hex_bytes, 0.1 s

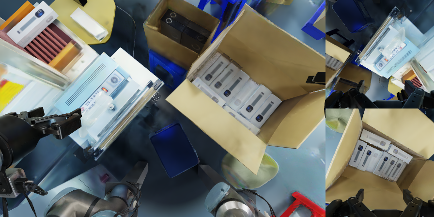R 485 483 143, -5 94 33, -95 -14 27, 88. L -255 365 44, 2 89 45, -100 0 4, 88. Camera 780, -2 99 14, 100 2 0

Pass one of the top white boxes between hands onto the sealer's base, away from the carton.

7C67FA90880E828847000800800800800800800000
